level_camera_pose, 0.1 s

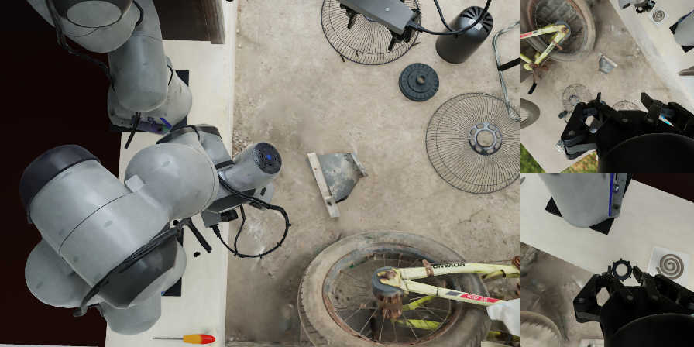R -114 1244 135, -40 90 -17, -37 1 93, 53. L 231 925 435, -1 96 -27, -82 15 56, 88. Camera 1438, 1 99 17, 100 -1 0
R471811284460590483463501593053 L558731359499596473418515556088

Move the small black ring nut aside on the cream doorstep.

R472811283459590484464500593018
